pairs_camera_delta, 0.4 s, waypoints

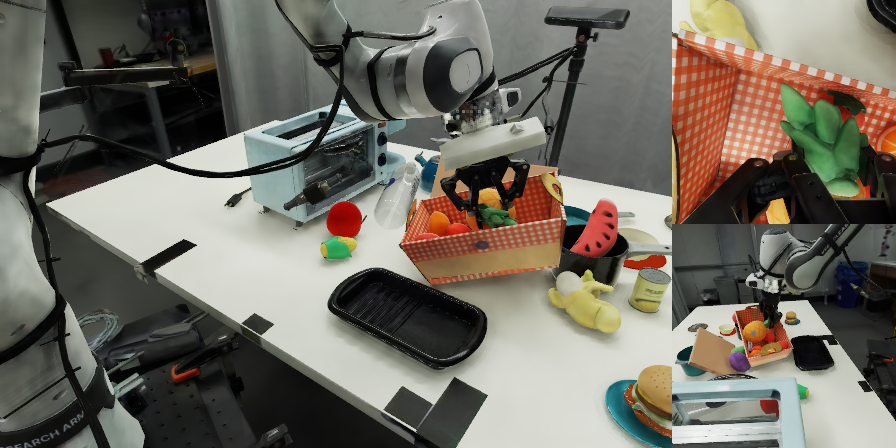R 265 -9 723, 32 85 42, -94 24 25, 39. Camera 505, -6 -87 -50

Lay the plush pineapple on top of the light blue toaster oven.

position x=-89 y=-123 z=-46 rotation rx=+6.6 ry=+4.9 rz=+5.5 grip=-39
